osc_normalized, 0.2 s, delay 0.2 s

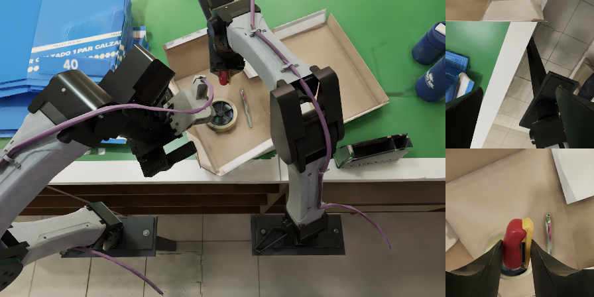R 399 -53 94, 34 4 -94, 4 -100 -2, 30. L 151 77 215, 14 -34 -93, -92 -39 1, 83. Camera -50 -43 796, 32 0 -95, -1 -100 0

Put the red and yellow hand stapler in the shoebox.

[-0.001, -0.004, -0.085, -0.002, 0.006, -0.002, 0.79, 0.000, 0.000, 0.000, 0.000, 0.000, 0.000, -0.94]
